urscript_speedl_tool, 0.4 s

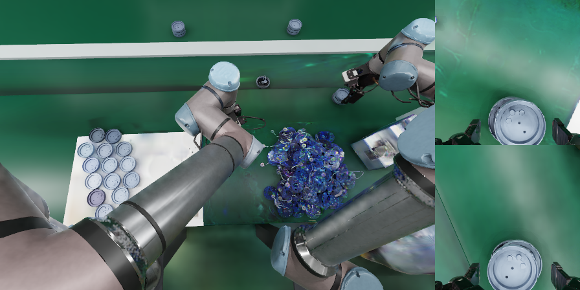R 564 679 435, 0 100 0, -38 0 -93, 87. L 25 678 285, 1 100 0, -90 1 -43, 87. Camera 723, 1 96 29, 100 -1 0

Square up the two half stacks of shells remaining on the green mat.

speedl(in_tool([0.000, 0.000, 0.029, 0.00, 0.00, -0.15]), a=5) # right
rq_move(0) # right
speedl(in_tool([-0.001, -0.001, 0.028, 0.00, 0.00, 0.00]), a=5) # left
rq_move(0) # left
